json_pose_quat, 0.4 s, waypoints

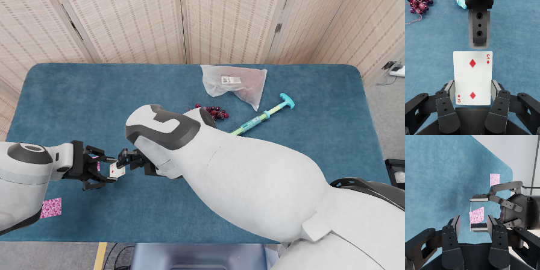R 419 213 130, -16 75 -64, -13 63 77, 41. L 414 277 86, 13 -63 -76, -98 -19 0, 52. Camera 207 -26 864, 39 1 -92, 2 -100 -1
{"right": {"position": [0.419, 0.213, 0.130], "rotation": [0.048, 0.092, -0.901, -0.422], "gripper": 0.041}, "left": {"position": [0.414, 0.277, 0.086], "rotation": [0.217, 0.725, -0.597, 0.267], "gripper": 0.052}}

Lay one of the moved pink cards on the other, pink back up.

{"right": {"position": [0.423, 0.228, 0.112], "rotation": [0.041, 0.092, -0.904, -0.415], "gripper": 0.036}, "left": {"position": [0.415, 0.277, 0.087], "rotation": [0.215, 0.725, -0.597, 0.266], "gripper": 0.012}}
